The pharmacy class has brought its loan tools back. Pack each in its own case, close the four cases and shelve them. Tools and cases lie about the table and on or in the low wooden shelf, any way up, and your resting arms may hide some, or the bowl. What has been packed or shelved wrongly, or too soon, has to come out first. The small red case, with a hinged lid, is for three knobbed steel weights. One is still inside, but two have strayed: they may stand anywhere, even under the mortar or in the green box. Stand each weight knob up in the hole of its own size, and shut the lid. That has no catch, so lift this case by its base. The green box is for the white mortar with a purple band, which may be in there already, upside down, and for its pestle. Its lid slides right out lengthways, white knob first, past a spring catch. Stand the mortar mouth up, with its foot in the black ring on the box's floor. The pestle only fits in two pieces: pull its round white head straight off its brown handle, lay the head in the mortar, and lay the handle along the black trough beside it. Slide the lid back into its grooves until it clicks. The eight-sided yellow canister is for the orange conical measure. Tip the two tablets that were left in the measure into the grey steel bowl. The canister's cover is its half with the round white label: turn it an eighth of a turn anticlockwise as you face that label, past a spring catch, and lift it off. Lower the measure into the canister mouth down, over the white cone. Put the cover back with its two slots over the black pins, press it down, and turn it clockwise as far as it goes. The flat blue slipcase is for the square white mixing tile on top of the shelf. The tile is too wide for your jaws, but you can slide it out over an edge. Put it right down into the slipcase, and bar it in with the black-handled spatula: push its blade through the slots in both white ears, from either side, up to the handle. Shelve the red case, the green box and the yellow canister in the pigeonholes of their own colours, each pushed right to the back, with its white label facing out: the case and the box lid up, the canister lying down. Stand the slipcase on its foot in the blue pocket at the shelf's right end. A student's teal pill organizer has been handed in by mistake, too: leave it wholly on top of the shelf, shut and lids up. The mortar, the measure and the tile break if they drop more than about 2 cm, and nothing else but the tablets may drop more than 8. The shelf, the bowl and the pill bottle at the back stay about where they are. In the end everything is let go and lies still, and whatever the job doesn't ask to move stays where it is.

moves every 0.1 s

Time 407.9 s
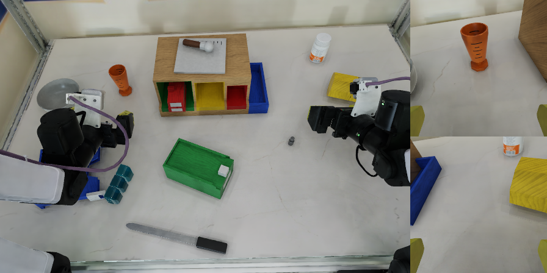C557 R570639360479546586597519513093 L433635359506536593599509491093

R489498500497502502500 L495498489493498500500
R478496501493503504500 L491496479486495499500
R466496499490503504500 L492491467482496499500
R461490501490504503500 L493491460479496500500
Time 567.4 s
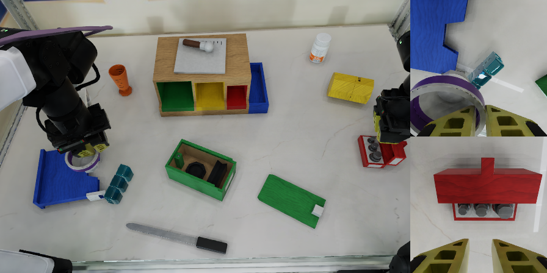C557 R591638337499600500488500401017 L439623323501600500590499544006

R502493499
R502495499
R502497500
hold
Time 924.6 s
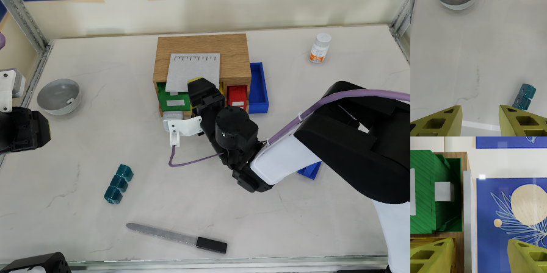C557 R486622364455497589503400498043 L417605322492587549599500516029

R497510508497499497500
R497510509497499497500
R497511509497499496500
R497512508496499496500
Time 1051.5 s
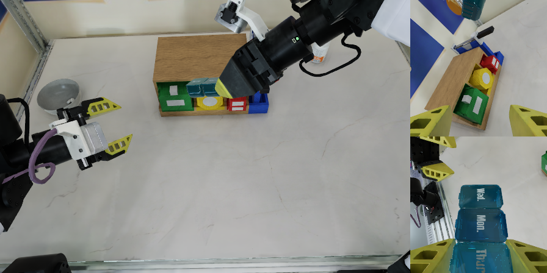C557 R503586333424565499536543583039 L459600325580524555533559427047

R514474540522506502490 L479503468467482496500
R505486542520506501490 L482508471469484496500
R497496549519506501490 L483508472473485496500
R490502556519506502490 L484504473476485496500
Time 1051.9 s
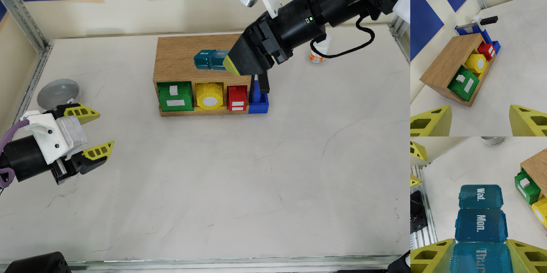C557 R506581339424564510539533586039 L454597319573533560544544422047

R487507560518506502490 L484501473478486497500
R485511561518506502490 L485501474479486497500
R484510560518506503490 L486502474481486497500
R484508559518506504490 L488505475482487497500
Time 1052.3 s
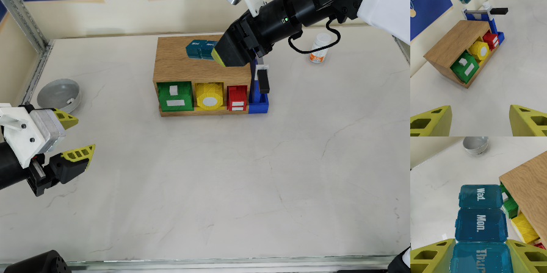C557 R501588354424562519542524588039 L447593313563541566559531425047

R483509558518506504490 L489506475483486497500
R482511558517506503490 L489505477483486497500
R482512556517506503490 L490505478484486497500
R481513555516506503490 L490506480484486497500
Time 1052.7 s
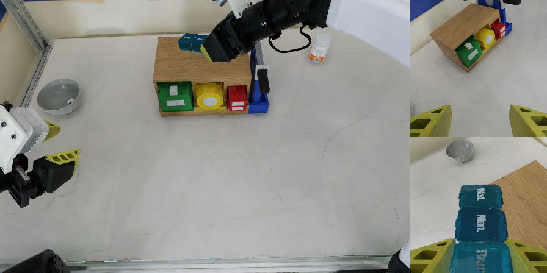C557 R496594364424560526544518588039 L443592310554546570569522431047

R480513553516506503490 L491508482484485496500
R479511551516506504490 L491510484485485496500
R478513550515506504490 L491511487485483495500
R476514549515506504490 L490511489485481494500
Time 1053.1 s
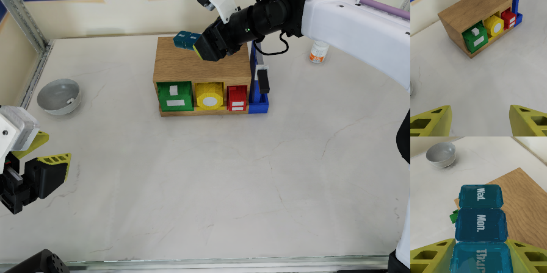C557 R492602376425558532547511588039 L439593308545553572578515439047

R476512545514505503490 L491509491486481495500
R477513540513505503490 L488511495486478495500
R479513537512504503490 L487513499487475495500
R484511529511504504490 L484516507489471496500
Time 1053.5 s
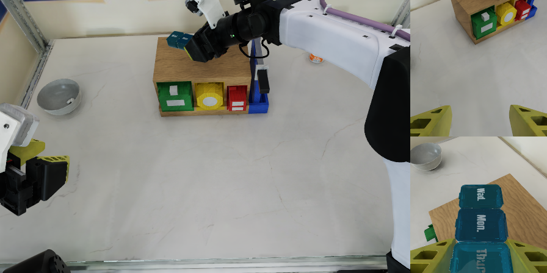C557 R486611386426556538549506587039 L437595307535561571588504454047

R488510523510503503490 L480520515490467497500
R492508517508503503490 L479524520491469497500
R493509513507503502490 L478521521494470499500
R494514510505503502490 L479516521496474500500
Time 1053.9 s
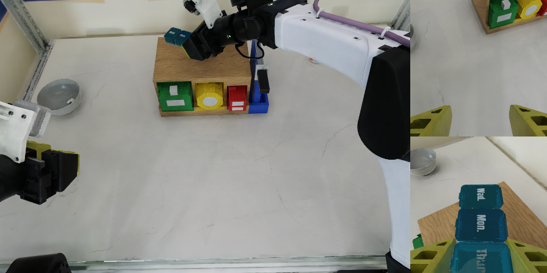C557 R485611389425552541549503587039 L436601310522568570596498471047

R495517509504503501490 L483512516498480501500
R496516508503503500490 L485511514499484501500
R496512509503503501490 L488510511499487502500
R496510509503503501490 L491511510499490502500
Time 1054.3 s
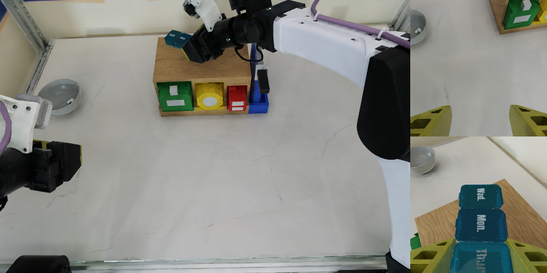C557 R485612389425552541549502587039 L434603314514569571598498482047

R496510508503502501490 L492510509499492502500
R496511508503502501490 L492510508499492502500
R497510507502502501490 L493510508499493502500
R497506505 L495511507499494502500
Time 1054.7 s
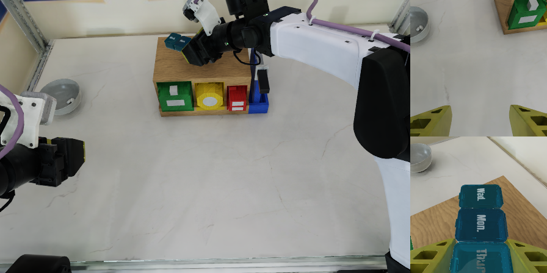C557 R484616390426552542550502586039 L434605316512570570599498486047

R498499504 L495510505499495502500
R499494503 L494507503500495502500
R500494502 L494505502500496502500
R500497500 L495505502500496502500
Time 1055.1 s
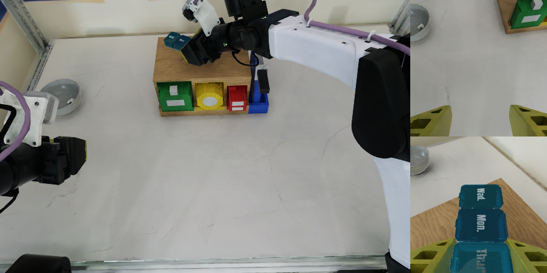C557 R484615391426551544551501586039 L434606317510571570599498487047

R501498500 L495505502500497502500
R501498500 L496505501500497502500
R501498499 L497503501
L498501500
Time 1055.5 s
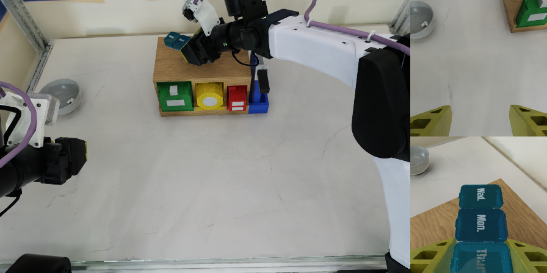C557 R484615391426550544551501586039 L433607317508571570599500490047

hold
hold
hold
hold
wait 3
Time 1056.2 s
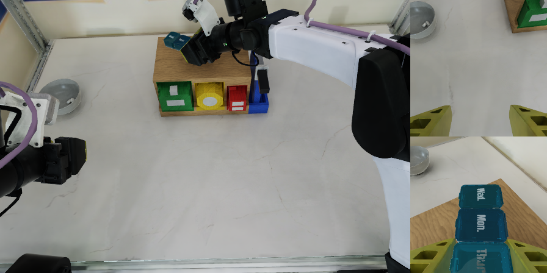C557 R484615391426550544551501586039 L432607317507571570600500490047

R500504500 L501500500500501499523
R499509501501501501490 L500500500500500499523
R498514501 L500500500500500500512
R498515502
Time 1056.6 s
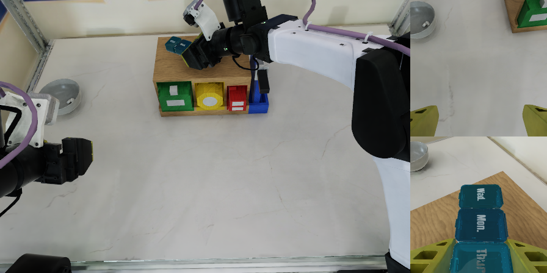C557 R484619390426551543551502586039 L432607317507571570600500490069

R497509504
R496508504502500502490
R497508503
R497508503
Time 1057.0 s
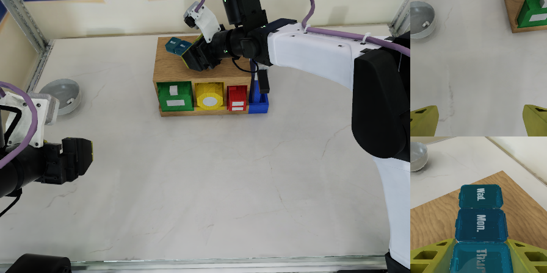C557 R484619391425550544551501586039 L432607317507571570600500490069

R497508502
R498508502
R498508502500500501518
R498509502500500501518
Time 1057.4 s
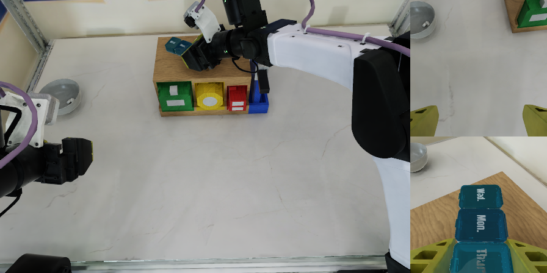C557 R484619391425550544551501586039 L432607317507571570600500490069

R498509502500500500517
R498508501
R499507500
R499504499
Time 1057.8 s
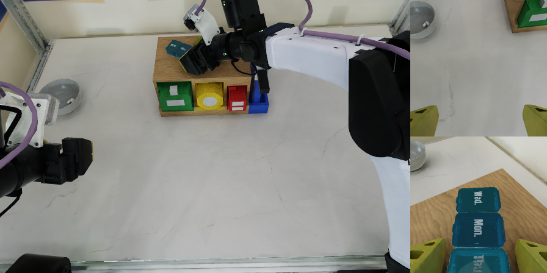C557 R483621391425549544551501586055 L432607317507571570600500490069

R510490498501500501500
R521479497502499502500
R521477497502499502500
R526467489
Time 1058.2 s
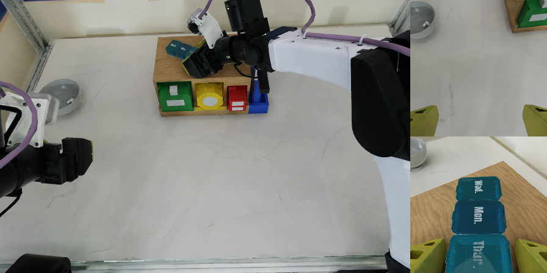C557 R486623390425549543551502586055 L432607317507571570600500490069

R530461483
R523455471502500500500
R512449465501501500500
R505454470
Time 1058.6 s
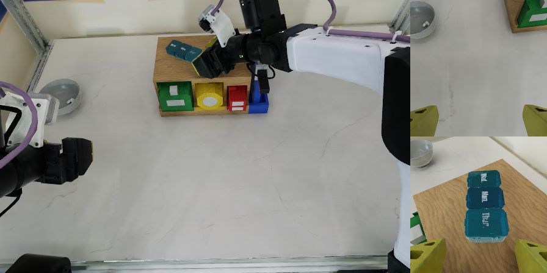C557 R491616384425549544552503586055 L432607317507571570600500490069

R512460468499504498500
R521469464496507496500
R528475464494510495500
R533472466494512495515
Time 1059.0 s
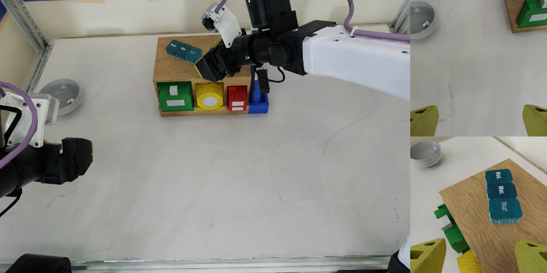C557 R494611375427552545555504584055 L432607317507571570600500490069

R536472466494513495515
R539476464493514494508
R541479463493514493500
R541480462493514493500
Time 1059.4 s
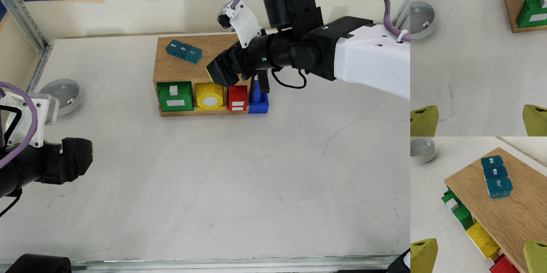C557 R504604365436558551565506576070 L432607317507571570600500490069

R541482462493514493500
R542483461494515493500
R543484460494515493500
R543485460494515492500
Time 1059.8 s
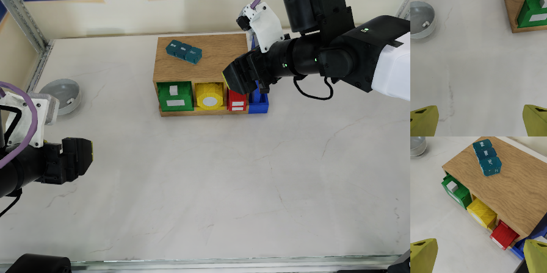C557 R513600355445563555574506567070 L432607317507571570600500490069

R543485461494515492500
R541486463495514493500
R539490465495512493500
R531495474496509494500
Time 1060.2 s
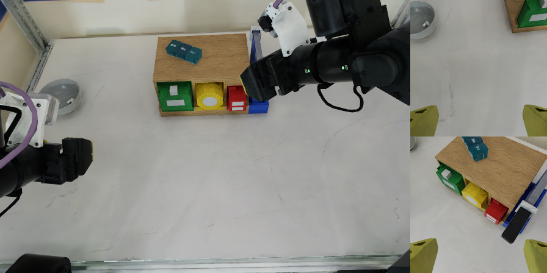C557 R521595348453566558580505559070 L432607317507571570600500490069

R527496477497508494500
R524497479497507494500
R524494478498507495500
R522492481499506496500
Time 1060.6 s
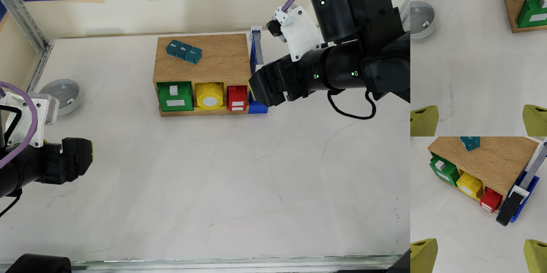C557 R525595343459569559584504554070 L432607317507571570600500490069

R521491482499505496500
R519493483499504496500
R519494483499504496500
R517492485500504497500
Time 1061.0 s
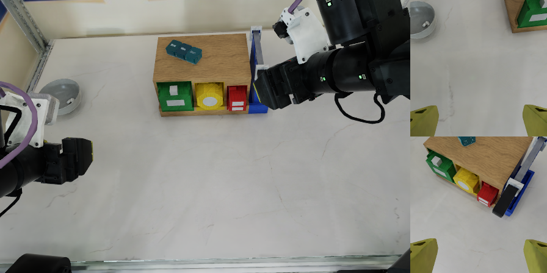C557 R527595342461570559585503552070 L432607317507571570600500490069

R517491485500504497500
R517491484500504497500
R517492485500503497500
R516491486501503498500
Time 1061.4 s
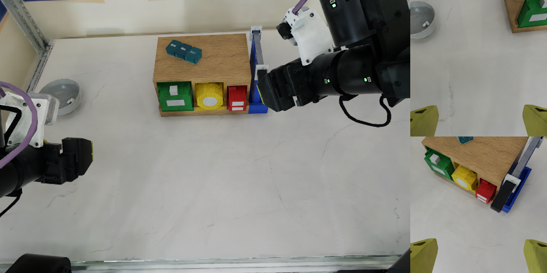C557 R529594340463571560586502551070 L432607317507571570600500490069

R514492488501502498500
R513493489500502498500
R512495490500502498500
R512495490500502498500
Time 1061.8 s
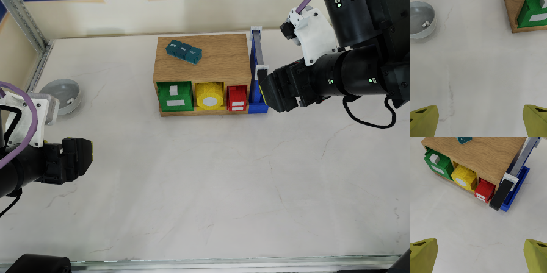C557 R530593339463571560587502550070 L432607317507571570600500490069

R510495491
R507497494
R504501497
R501503500
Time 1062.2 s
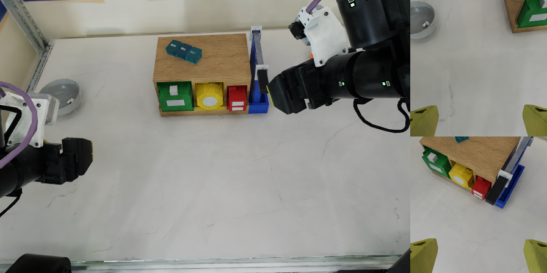C557 R532591337465571561587501549070 L432607317507571570600500491069

hold
hold
hold
hold
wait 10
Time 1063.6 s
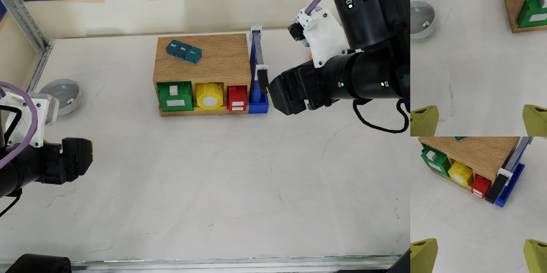C557 R532592337465571561587501549070 L432607317507571570600500491069

hold
hold
hold
hold
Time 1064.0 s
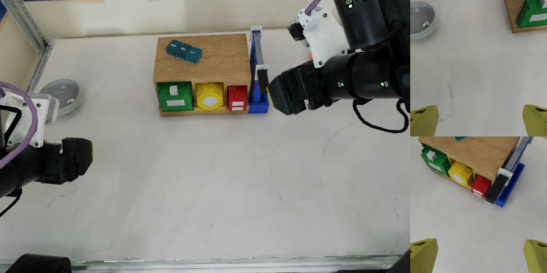C557 R532592337465571561587501549070 L432607317507571570600500491069

done
